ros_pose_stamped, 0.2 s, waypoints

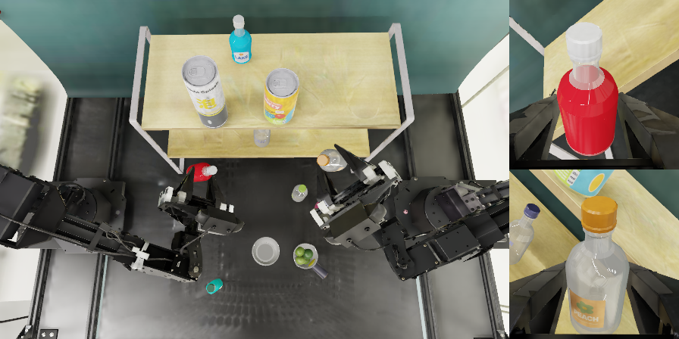R 55 -130 352, 88 45 -15, 45 -70 55, 36. L 63 124 222, 98 -5 -18, -15 -80 -58, 38. Camera -117 -4 894, 27 2 -96, 0 -100 -2
right_pose: {position: {x: 0.0547, y: -0.1304, z: 0.3516}, orientation: {x: 0.656, y: 0.383, z: 0.650, w: 0.037}}
right_gripper: {position: 0.0363}
left_pose: {position: {x: 0.0629, y: 0.1237, z: 0.2225}, orientation: {x: -0.724, y: 0.259, z: -0.612, w: 0.182}}
left_gripper: {position: 0.0384}

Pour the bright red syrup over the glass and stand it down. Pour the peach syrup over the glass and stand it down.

right_pose: {position: {x: 0.0308, y: -0.1204, z: 0.3276}, orientation: {x: 0.606, y: 0.455, z: 0.646, w: 0.085}}
right_gripper: {position: 0.0000}
left_pose: {position: {x: 0.0401, y: 0.1065, z: 0.2233}, orientation: {x: -0.678, y: 0.340, z: -0.620, w: 0.200}}
left_gripper: {position: 0.0000}
